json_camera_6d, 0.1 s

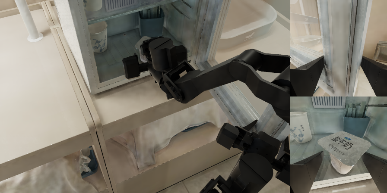R 11 -134 796, -27 -52 81, 96 -24 17, 79. L 296 85 612, 61 -60 52, 79 47 -38, 69. Camera 615, 0 -63 -77
{"right": {"position": [0.011, -0.134, 0.796], "rotation": [-0.111, -0.817, -0.565, 0.956, -0.244, 0.165], "gripper": 0.079}, "left": {"position": [0.296, 0.085, 0.612], "rotation": [0.014, -0.641, -0.767, 0.795, 0.473, -0.380], "gripper": 0.069}}

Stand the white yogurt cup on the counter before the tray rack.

{"right": {"position": [0.011, -0.134, 0.796], "rotation": [-0.110, -0.817, -0.566, 0.956, -0.243, 0.164], "gripper": 0.072}, "left": {"position": [0.298, 0.087, 0.612], "rotation": [0.020, -0.642, -0.766, 0.790, 0.480, -0.381], "gripper": 0.067}}
